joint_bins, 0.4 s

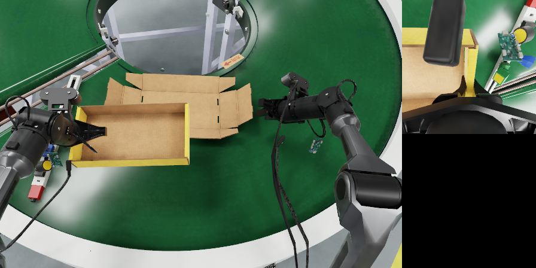R joints -8 119 -88 45 54 -25, 479 -230 87, 36 52 -78, -1 83 55, 30. L joints -10 93 -72 5 52 -13, 379 257 144, 40 1 -92, -4 100 0, 8. Camera -2 2 850, 48 -6 -88, -2 -100 5

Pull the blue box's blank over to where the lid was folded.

129 133 129 134 125 128 93 129 129 129 125 130 132 0
